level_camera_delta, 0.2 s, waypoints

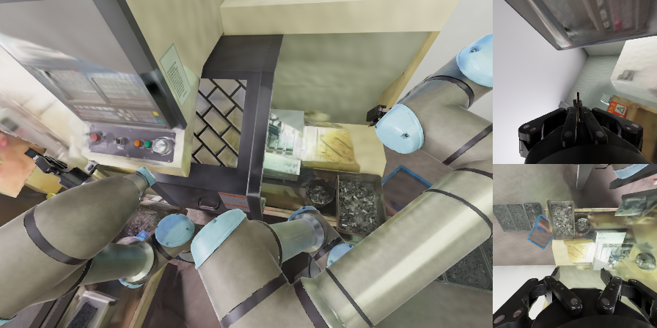R 371 459 420, 11 88 45, -97 0 25, 88. L -761 438 391, -61 -73 33, -49 67 56, 4. Camera 997, -9 82 56, 99 11 0

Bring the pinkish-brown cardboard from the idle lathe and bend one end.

L574414512528520508496
